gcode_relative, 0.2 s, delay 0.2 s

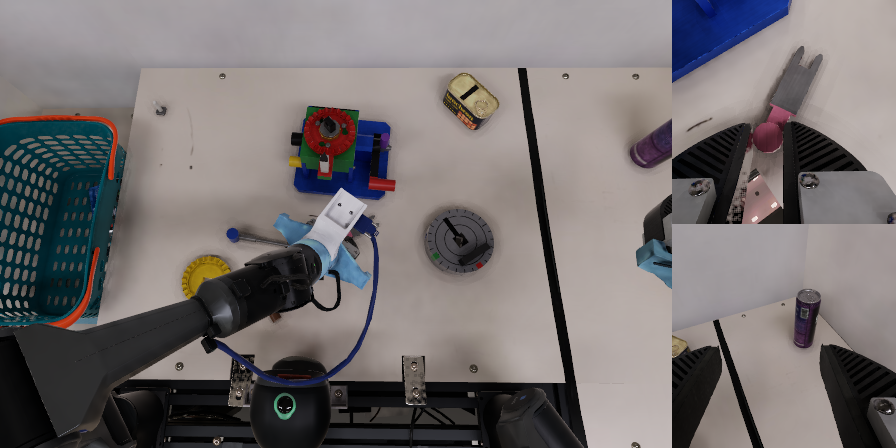R 235 -420 289, 84 -39 -38, -42 -91 1, 68. L 281 -22 30, 43 -25 -87, -59 -81 -6, 20. Camera 109 -27 685, 29 1 -96, 1 -100 -1

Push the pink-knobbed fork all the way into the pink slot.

T1 G91 G1 X0.0 Y0.0 Z0.0 A0.0 B0.0 C0.0 S69.2
T2 G91 G1 X-9.4 Y21.1 Z34.9 A-0.5 B-0.3 C-2.4 S0.0
